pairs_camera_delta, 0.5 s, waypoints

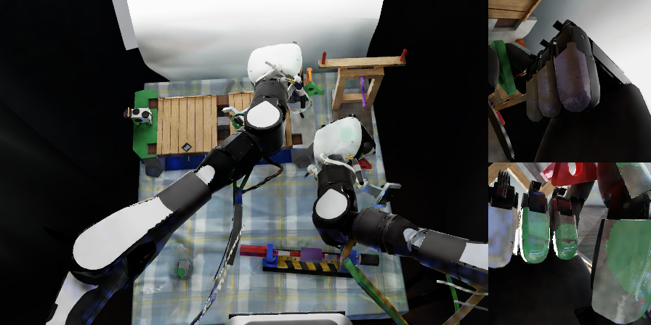R 205 6 947, -2 28 96, -2 96 -28, 7, tips 51 92 63, 57 62 68, 29 84 -6, 46 77 -14, 60 74 -27. L 111 -131 927, 68 18 71, -12 -92 36, 7, tips 26 -86 75, 28 -57 80, 19 -76 9, 36 -75 -1, 51 -74 -12. Camera 924, -6 -36 -93

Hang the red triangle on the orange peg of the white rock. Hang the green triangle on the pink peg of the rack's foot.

R: position x=+0 y=+9 z=-5 rotation rx=+0.2 ry=+0.1 rz=+0.2 grip=-7 thumb thumb_x=+0 thumb_y=+0 thumb_z=+0 | L: position x=-1 y=+9 z=-3 rotation rx=-0.1 ry=+0.1 rz=+0.2 grip=-7 thumb thumb_x=+0 thumb_y=+0 thumb_z=+0
